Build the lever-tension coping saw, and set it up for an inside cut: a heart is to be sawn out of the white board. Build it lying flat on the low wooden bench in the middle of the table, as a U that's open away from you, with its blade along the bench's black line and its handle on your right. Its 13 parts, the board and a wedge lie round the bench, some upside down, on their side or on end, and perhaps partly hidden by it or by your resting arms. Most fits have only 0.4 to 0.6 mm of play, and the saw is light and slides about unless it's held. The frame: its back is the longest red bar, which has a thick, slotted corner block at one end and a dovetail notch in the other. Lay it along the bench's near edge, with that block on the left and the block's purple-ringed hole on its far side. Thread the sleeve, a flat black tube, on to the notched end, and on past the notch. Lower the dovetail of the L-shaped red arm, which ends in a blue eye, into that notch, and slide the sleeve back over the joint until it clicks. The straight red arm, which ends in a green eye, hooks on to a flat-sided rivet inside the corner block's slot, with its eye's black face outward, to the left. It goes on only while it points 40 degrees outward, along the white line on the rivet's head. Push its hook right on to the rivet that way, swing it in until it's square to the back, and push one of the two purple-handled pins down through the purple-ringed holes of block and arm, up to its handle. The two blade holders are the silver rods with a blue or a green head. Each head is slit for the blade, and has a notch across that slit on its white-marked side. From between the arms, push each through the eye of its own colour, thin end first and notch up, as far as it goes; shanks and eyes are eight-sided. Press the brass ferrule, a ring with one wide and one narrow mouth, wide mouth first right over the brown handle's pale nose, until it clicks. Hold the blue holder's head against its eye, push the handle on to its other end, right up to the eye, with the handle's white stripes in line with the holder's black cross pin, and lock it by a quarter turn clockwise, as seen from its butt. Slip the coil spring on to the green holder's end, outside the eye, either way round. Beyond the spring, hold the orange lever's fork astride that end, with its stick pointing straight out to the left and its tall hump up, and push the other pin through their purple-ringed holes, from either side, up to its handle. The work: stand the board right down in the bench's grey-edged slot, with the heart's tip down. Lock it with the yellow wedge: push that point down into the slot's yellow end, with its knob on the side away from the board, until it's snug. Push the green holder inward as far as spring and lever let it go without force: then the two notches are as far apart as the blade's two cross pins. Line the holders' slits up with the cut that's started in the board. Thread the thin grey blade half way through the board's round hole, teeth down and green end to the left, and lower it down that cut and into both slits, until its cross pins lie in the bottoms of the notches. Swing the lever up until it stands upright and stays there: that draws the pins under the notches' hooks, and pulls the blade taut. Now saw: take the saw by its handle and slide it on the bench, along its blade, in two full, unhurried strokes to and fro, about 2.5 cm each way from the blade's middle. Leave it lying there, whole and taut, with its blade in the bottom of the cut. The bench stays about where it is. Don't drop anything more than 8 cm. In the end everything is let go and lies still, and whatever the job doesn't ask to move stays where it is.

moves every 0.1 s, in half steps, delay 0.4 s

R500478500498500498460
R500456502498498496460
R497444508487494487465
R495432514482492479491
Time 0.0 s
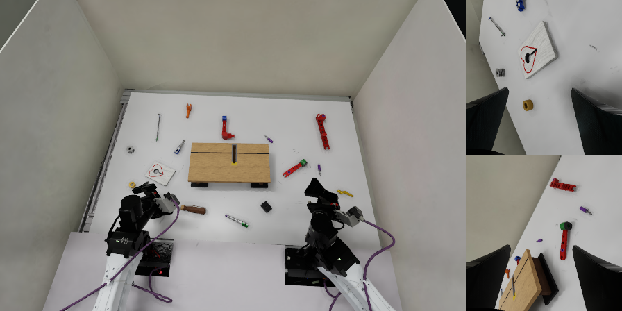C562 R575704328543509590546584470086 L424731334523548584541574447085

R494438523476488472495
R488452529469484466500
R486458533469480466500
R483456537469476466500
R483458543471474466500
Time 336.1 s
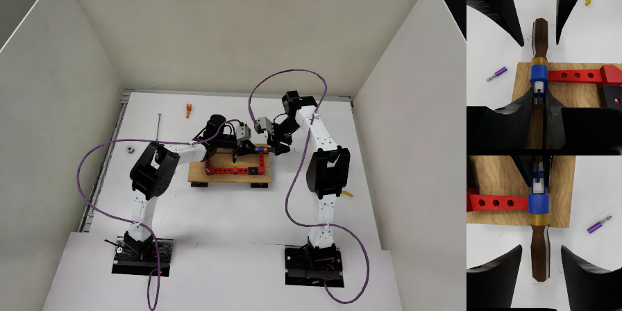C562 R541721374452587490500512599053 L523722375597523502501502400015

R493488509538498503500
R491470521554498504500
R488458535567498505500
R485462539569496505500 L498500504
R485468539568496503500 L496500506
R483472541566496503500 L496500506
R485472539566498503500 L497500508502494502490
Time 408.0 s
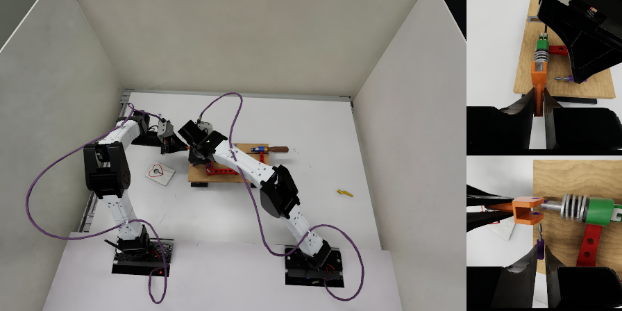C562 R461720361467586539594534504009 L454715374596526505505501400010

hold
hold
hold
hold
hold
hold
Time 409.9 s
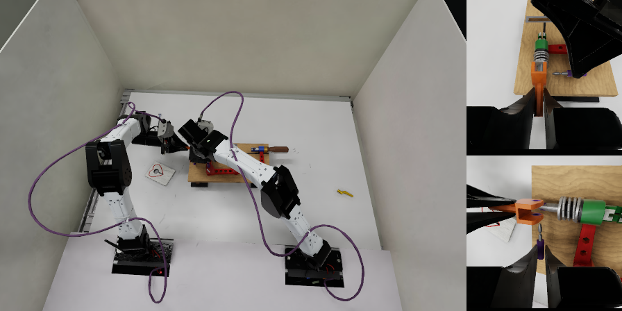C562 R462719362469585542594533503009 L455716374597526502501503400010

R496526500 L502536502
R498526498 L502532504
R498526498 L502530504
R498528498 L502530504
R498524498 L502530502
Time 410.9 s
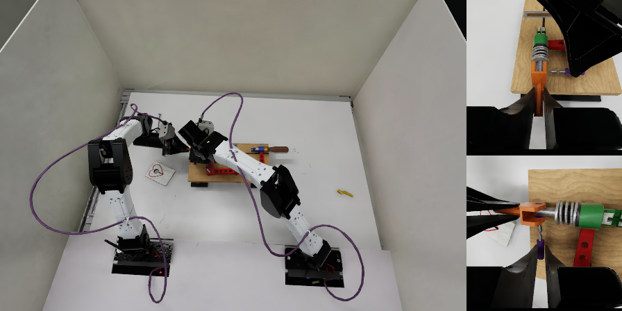C562 R462721363470585544594533501009 L455721374597526501501500400010

R500508498
R500508498
R500508498
R500506498
R500506498
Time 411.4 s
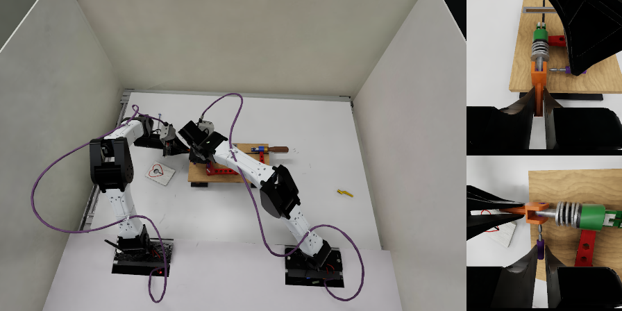C562 R461721364470584544594534501009 L455722374597526501500501400010

R500506498
R500506498
R500506498
R500508498498502498492 L500496500
R500508498 L500494498502500502491
R500508498 L500494498
R500508498 L500494498
R500504498 L500494498
L500492500
R500496500 L500494500
R500494502
R498494502
R498494502
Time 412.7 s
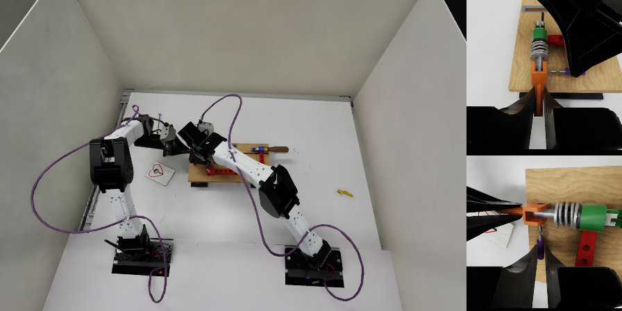C562 R462723363471585543595532500009 L455722374596527501500503400010

R498494502
hold
hold
hold
hold
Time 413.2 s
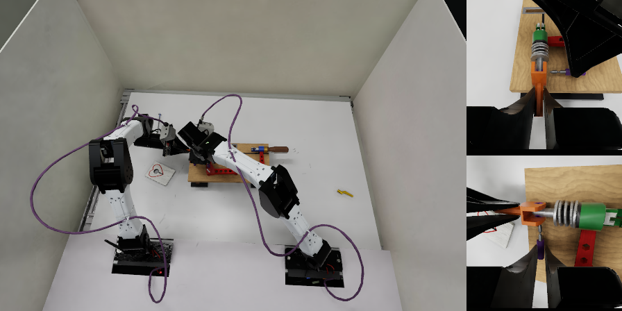C562 R462722363471585543595533500009 L455721374596527501500503400010

hold
R502500504
R502502506496500498492 L500498500
R503500508
R503502512
R509506509
R511508509
R509506511
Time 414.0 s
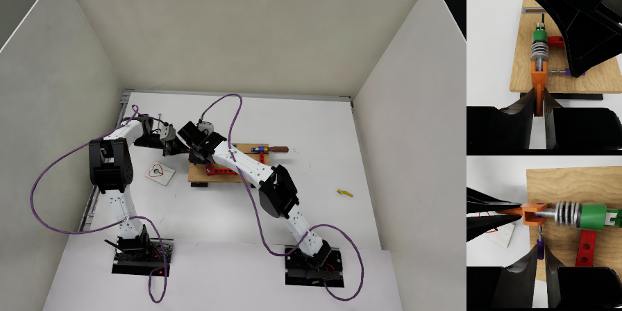C562 R461721364471585544594533500009 L455721374596527501500503400010

R507506512
R507504514
R509504515
R507504518
R508504522
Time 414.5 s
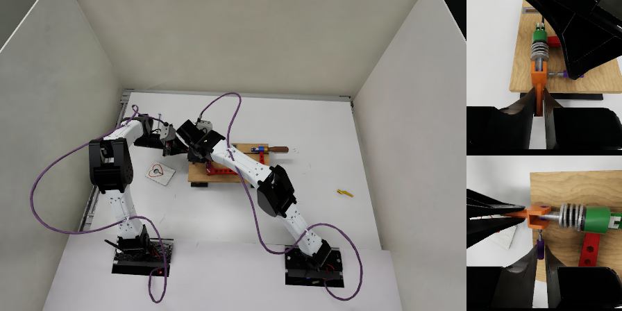C562 R460721364471586543595532499009 L455721374596527501500503400010

R508504524
R508502527500500504492
R508502527
R510500527
R508500527
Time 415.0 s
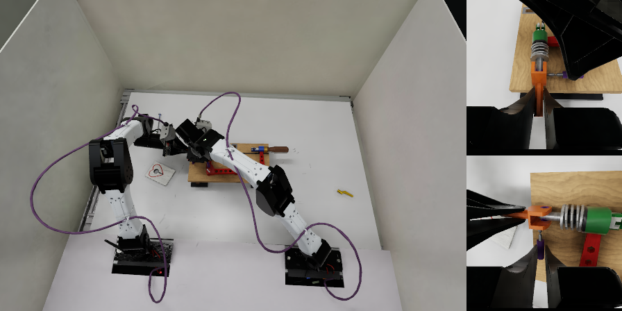C562 R460721364472586542595531499009 L455721374596527501500503400010

R508500527
R508500527
R508500527
R508500527
R508500526
R506498524506502502492
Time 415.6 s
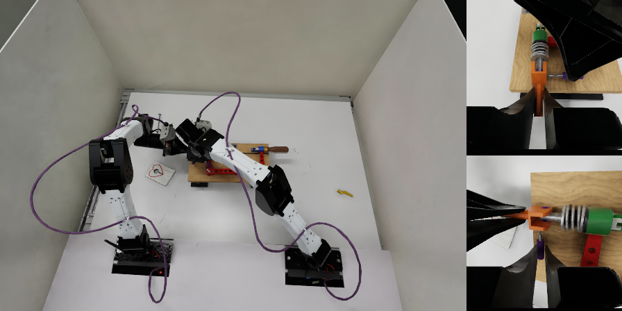C562 R460722365472587541595532499009 L455721374596527501500503400010

R506498522508502499492
R504498522508504499492
R503498520506504500492 L500500496
R503498518506504500492 L500500494
R503498516506504500492 L500500494
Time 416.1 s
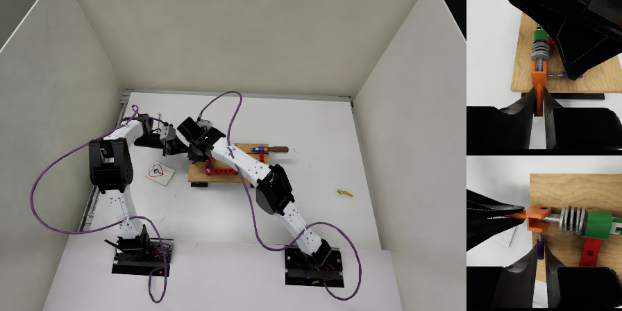C562 R460722365470587539594533500009 L455721374596527501500504400010

R503498514506504500492 L499500492
R503496514506504500492 L499500492494500498491
R503498514506504500492 L501500492494500498491
R503498514506504500492 L501502492494500498491
R505498512504504500492 L501502490492500499491
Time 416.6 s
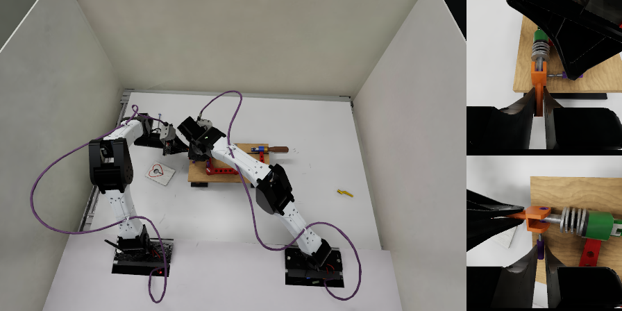C562 R460722366469587539594533501009 L455721375596527502500506400010

R505498512504504500492 L501502490492500499491
R505498510 L501502490492500499491
R505498510 L501502490492500499491
R505498510 L501502490492500499491
R505498510 L501502490490500499491
R505498510 L501502490490500499491
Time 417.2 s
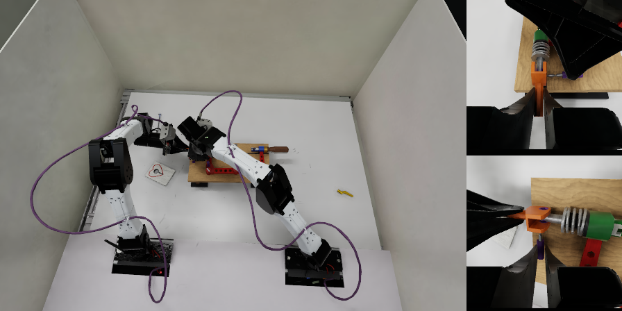C562 R460722366469587540594533501009 L455721375596527502500507400010

R505498510 L501504490490500499491
R505500510 L503506490490500499491
R505500510 L503506490490500499491
R505500510 L503506490490500499491
R502498502502502500492 L503506492490502499491
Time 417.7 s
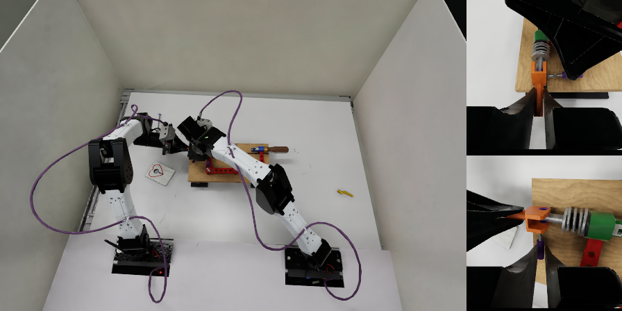C562 R460722366469586540594534501009 L455720375596527502500507400010

R500498494500500500492 L506506494488504499491
R500500494 L504508494488504499491
R503500488502504498492 L506516494488504499491
R506502475500506498492 L506526498490504499491
R507508451496506496492 L505530508498506500491
R508500447496506496492 L504524506498506500491
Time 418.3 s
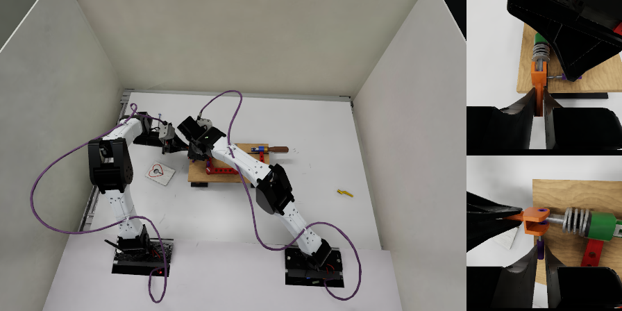C562 R460722367469586542594534501009 L455718375596526501499506400010

R508498449494504494492 L504524506
R508496447490500495492 L504524506
R509498451488498495492 L504524506
R509498453488498495492 L504524506
R509496455488496495492 L504524506
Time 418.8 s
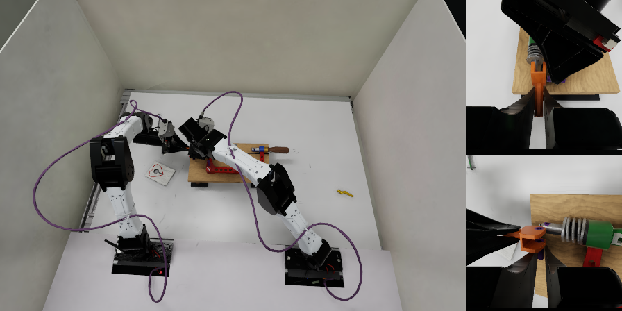C562 R460722370470582548594535498009 L455718374597525498498500400010

R509496457486496495492 L504522506
R507496455486496495492 L502522504504504504491
R507496453484496495492 L500520502505504508491
R505496452484494497492 L500520502505504508491
R505496452484494497492 L498518502505504508491
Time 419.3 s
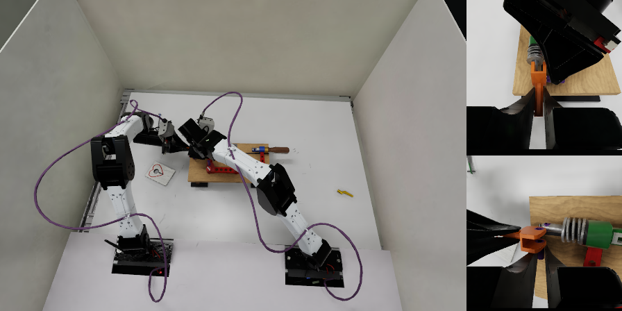C562 R461722371472582550594534497009 L455718375597523498498500400010

R503496452484494497492 L498518502505504508491
R502496450484494497492 L498518502505504508491
R503496452484494497492 L498518500505504508491
R503496452484494497492 L498518500505504508491
R503496454486494497492 L498518500503502508491
R501496456486492497492 L496516502503502508491
R499494460488492499492 L492516503502502506491
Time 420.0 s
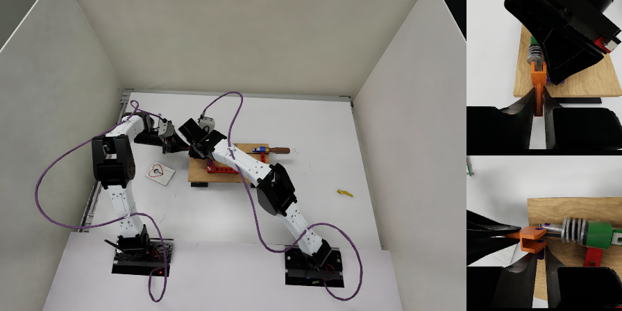C562 R461723371473582551594534496009 L456719375598522498498500400010

R498492470492492499492 L490516505502500506491
R495490482496494502492 L490516505502500506491
R491492489 L490516503502500506491
R490498495 L490516503502500506491
R490502497 L490516503502500506491
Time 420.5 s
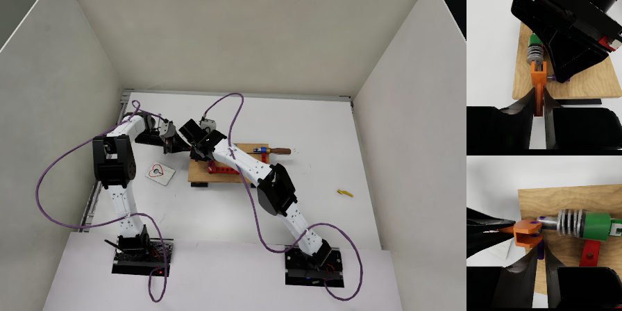C562 R463723367475585545595531494009 L457719375597522497497501400010

R490502499 L490516505502500506491
R492502499 L490516503502500506491
R492502499 L492516503502500506491
R492502499 L492516503502500506491
R492502499 L490516503502500506491
R498502502 L490516503502500506491
R504504506 L492514503502500506491
R509504507 L492514503502500506491
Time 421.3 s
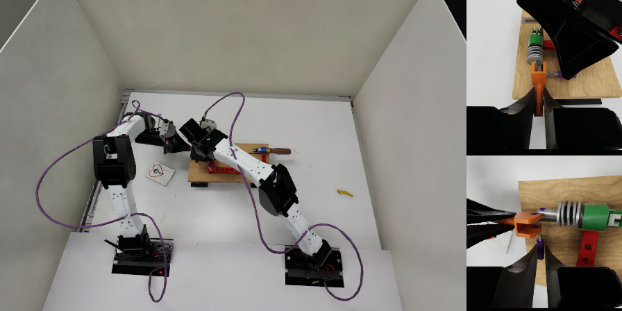C562 R463722366473586544595532495009 L457719375597522497497501400010

R509504507 L492516503502500506491
R504502504 L496506500500500506491
R500500500 L500498500500500506491
L502496500500500506491
R504502498 L502492502502500506491
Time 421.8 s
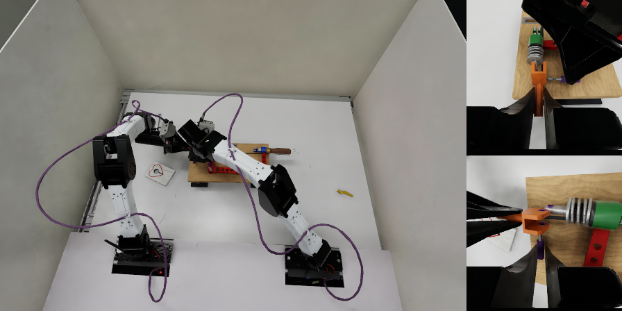C562 R461722365471585544594534497009 L457719375597522497497501400010

R508502497 L502488506504500506491
R514504495 L505488508506500506491
R516502497 L507488510508502505491
R516500499 L507488514510502505491
R514498505 L507490514510502503491
R513500509 L507490514510502503491
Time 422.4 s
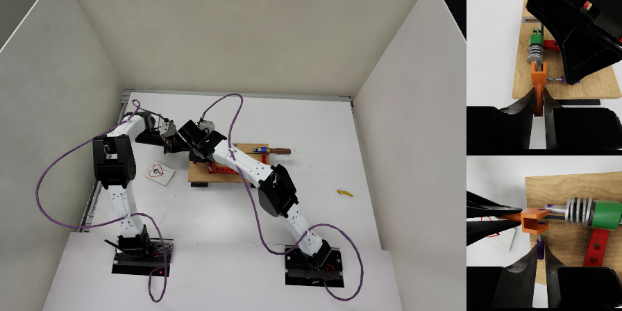C562 R462722365472585544594533497009 L457719375597523497498498400010

R509502511 L505490514510502503491
R505504510 L503490512508500503491
R505504508 L503490512508500501491
R505504508 L503490512508500501491
R505504508 L503490510508500501491
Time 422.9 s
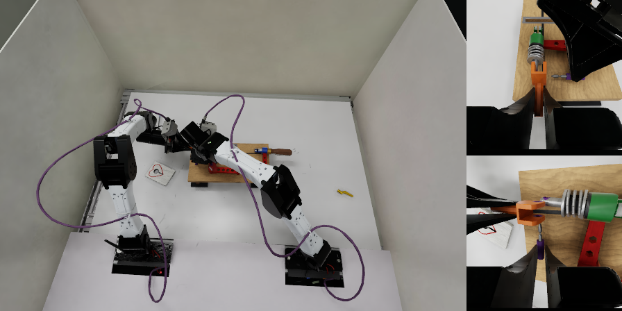C562 R463722364472585544594533497009 L458719375597524496497498400010

R505504508 L503490510508500501491
R505504508 L503490510508500501491
R504504506 L503490510508500501491
R502504506 L501490510508500501491
R500504502 L501490510508500501491
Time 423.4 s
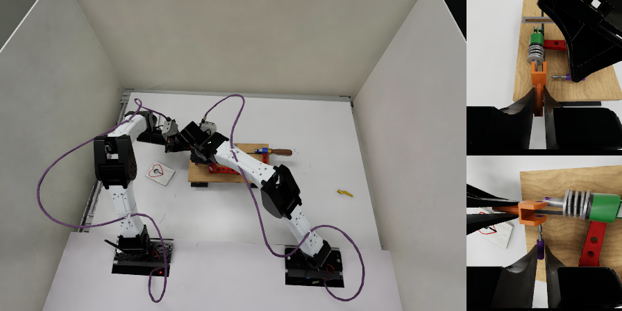C562 R463722364471585544594533497009 L458719375597524496497498400010

L503490510508500501491
L503490510510500501491
L503490510510500501491
L501490510510500501491
R500506500 L503490510510500501491
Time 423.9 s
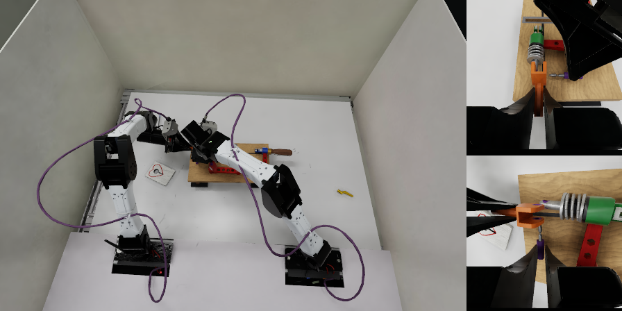C562 R464722365472585545594533497009 L458719375597524496497497400010

R502508500 L503490510510500501491
R502508498 L503490510510500501491
R502508498 L503490510510500501491
R504510500 L500484504508500501491
R504510502 L500478498508502501491
R508512501 L500474500508500501491
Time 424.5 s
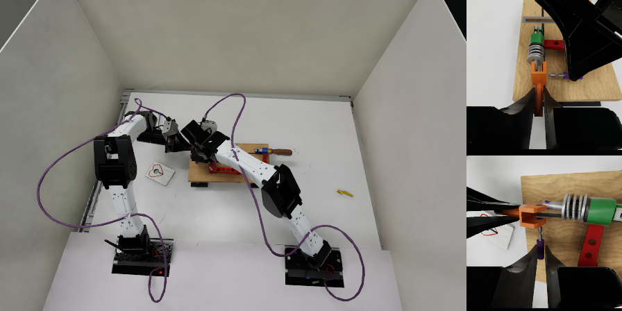C562 R464721365471585545594534497009 L458719375597524496497497400010

R512512501 L498470504510500501491
R512512503 L499468508510500501491
R512512505 L501468510512500501491
R512512503 L503470512510500501491
R510510501 L505470514510498499491
R508512499 L507472516512498499491
R508512499 L507474518512500497491
R508512497 L509476515512500497491
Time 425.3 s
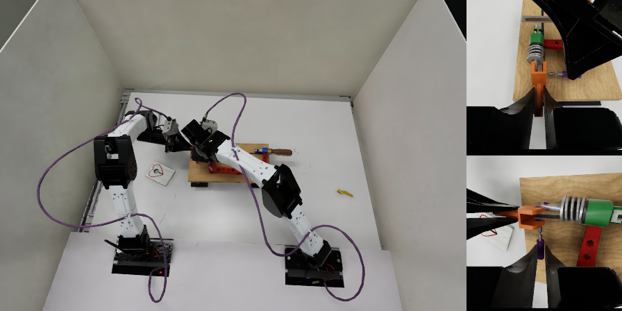C562 R464721366471585545594534497009 L458719375597525496496497400010

R506510498 L509478513512500497491
R504506498 L507478514510498495491
R498496500 L505478512510498495491
R498494502 L505478512510498495491
R498494500 L505478512512500495491
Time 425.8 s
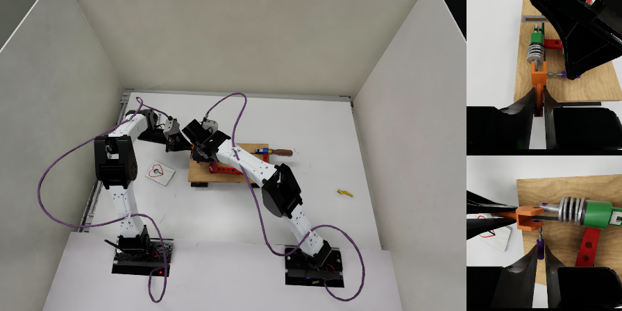C562 R465723365473585544595532496009 L459719376596527495496497400010

R498494500 L507478512512500495491
R498494500 L507478512512500495491
R498494500 L505478512512500495491
R498494500 L505478512512500495491
R498494498 L505478512512500495491
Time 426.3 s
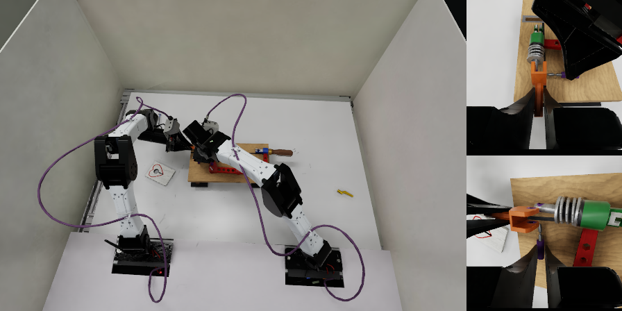C562 R465723366473585544595532496009 L459719376596527495496496400010

R500494500 L505478512512498495491
R500494500 L505478512512498495491
R500494498 L505478512510498495491
R498494498 L503478508508498495491
R498494498 L501478508506498496491
R500494500 L500478506506498496491
R500494498 L500478506506498496491
R500494500 L500480506506498498491
R500494500 L498480504
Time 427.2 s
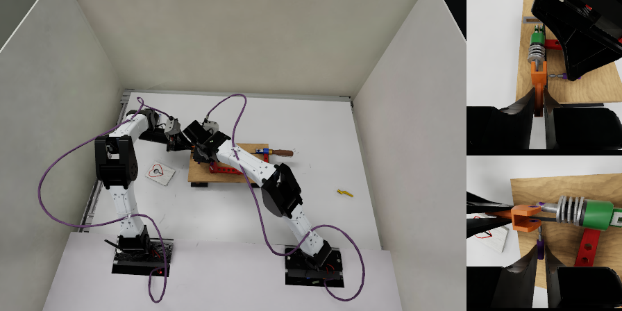C562 R465723366473585544595532496009 L459719376596527495496499400010

R500494500 L498482502
R500496500 L498482498500498494491
L500480498497498492491
L500480498497498492491
L502480496495498492491
L502482498497498492491
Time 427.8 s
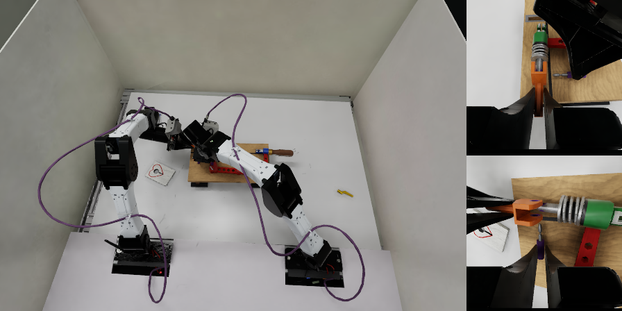C562 R465723366472585544594533497009 L459719378596529496495503400010

L502482500500498494491
L502486502502498494491
L502490504
L500496504
hold
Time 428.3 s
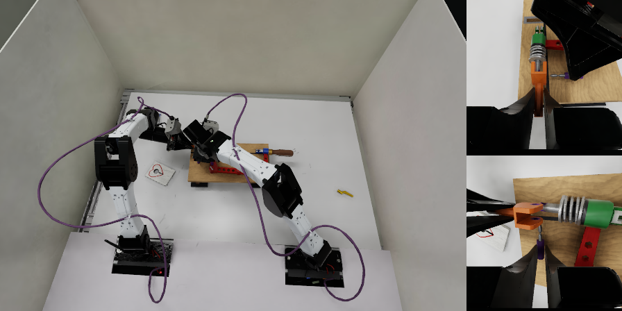C562 R465722366472585545594533497009 L460718377596528495495501400010

L498504504
L498504502
L498506502
L498504502
L498504502
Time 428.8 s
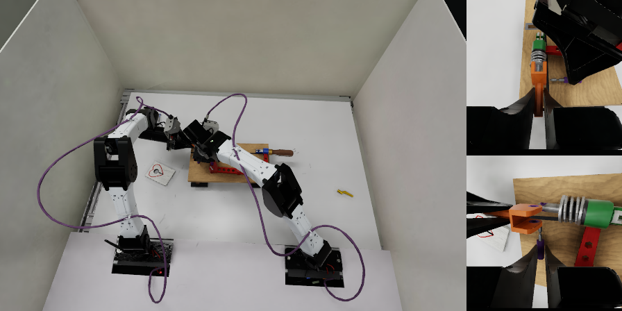C562 R465722366472585545594533497009 L460716377597526496496501400010

L498504502
L498504502
L498504500
L500504500
L500504498
R502498502 L502502502
R504498502 L504502504
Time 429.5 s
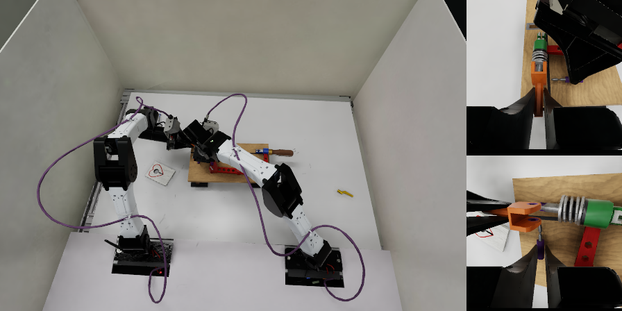C562 R465722365472585545594533497009 L460716377597526497496502400010

R508498503 L506502504
R510498503 L506504504
R510496505 L508504501
R506492506 L510504499
R502488506 L510504497
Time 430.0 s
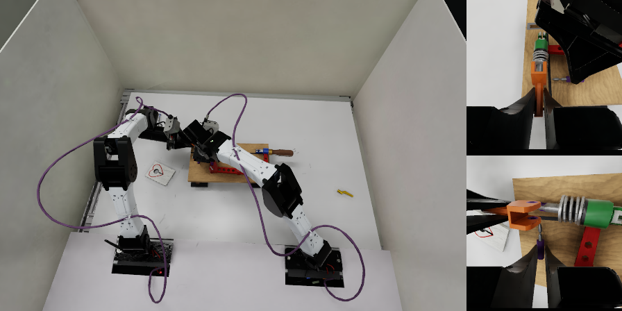C562 R465722365472585544594533497009 L460716378597526497496503400010

R500490504 L510504495
R498490502 L508504493
R498490502 L508504493
R498490502 L506502494
R498490502 L506500496
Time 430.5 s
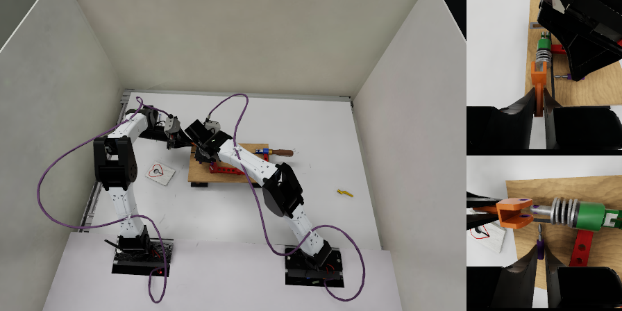C562 R467723366473586544595532496009 L460716379597526498497504400010

R500490502 L506500496
R500490502 L504500498
R498492502
R498496502
hold
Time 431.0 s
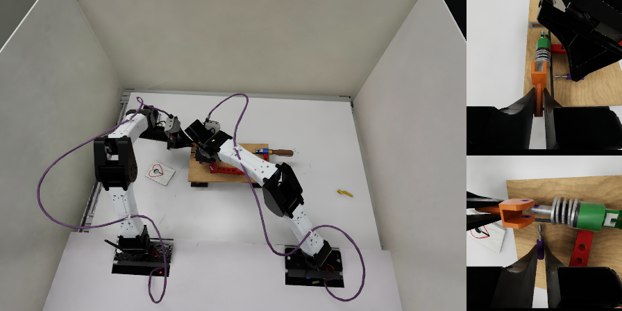C562 R467723366473586544595532496009 L460717378597526497497502400010

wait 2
L502504500
L504506502
L504510502
L504514502
R498498500 L502516500
R498496500500500498492 L500518500
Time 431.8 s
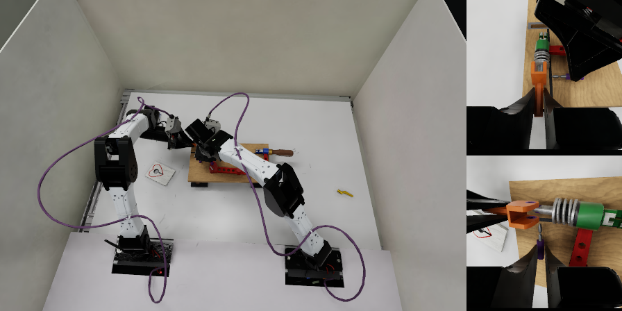C562 R467722366472585544594533497009 L461717378597526497496502400010

R498494502 L500518500
R500498502 L500520502
R504512498496500494492 L500520502
R510524495493500492492 L500520502
R510528495493500492492 L500520500
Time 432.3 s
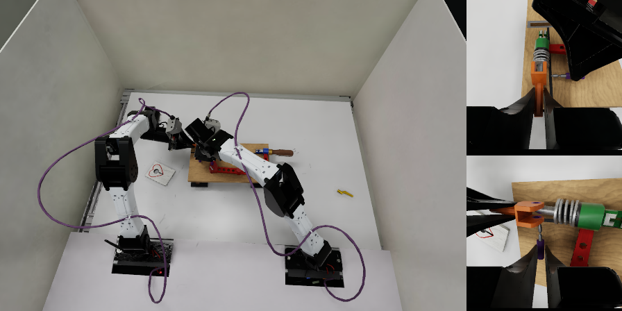C562 R466720367471584545594534497009 L461718378597526497496502400010

R510532495493500492492 L500520500
R510532495493500492492 L500518500
R510532495493500492492 L500516502
R508532495493500492492 L500516502
R508530493493500492492 L500516500
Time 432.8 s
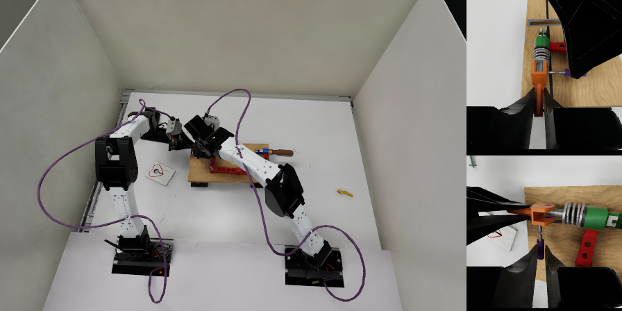C562 R465717368469583547593536498009 L461719378597526497496503400010

R506530496493500492492 L500514500
R504524496496500494492 L500514500
R502514498 L500512500
L500510500
R500492502 L500508500
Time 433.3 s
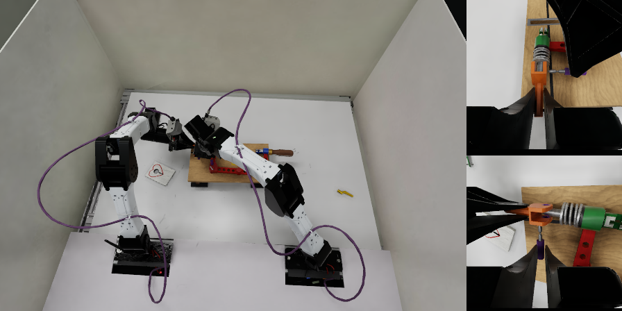C562 R466718368471584546594534497009 L461719378597526497496503400010

R500492500 L500504500
R498492500
R498492500
R498492500
R500494500
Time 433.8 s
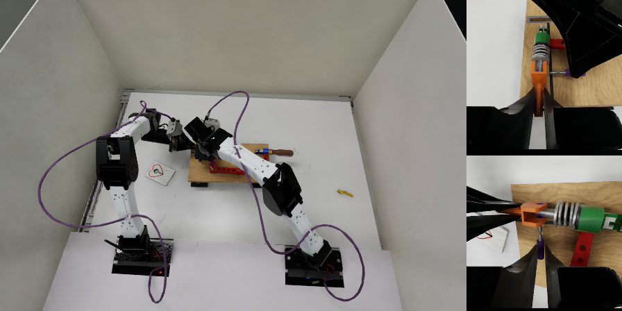C562 R467722367473586544595532497009 L461721378597526497496502400010

R500494500
R500494500
R500494500
R502498504 L500502500
R504500506 L498504500
R505500508
R505500510
R505500510
R503500510
R501500508
R498500506
R498500506
R498500506
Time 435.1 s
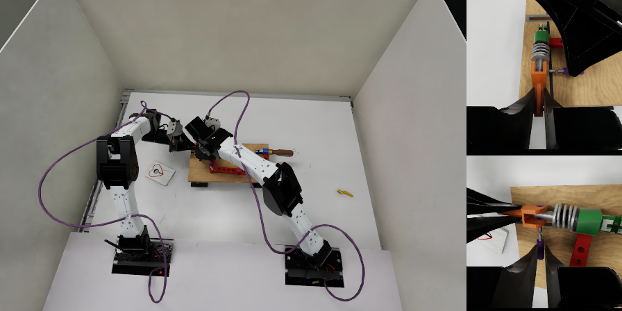C562 R467722368473585544595532497009 L461722378597526497496502400010

R498500506
R498500506
R498500506
R498500506
R496500504
R496500504
R496500504
R498500504
R498502504
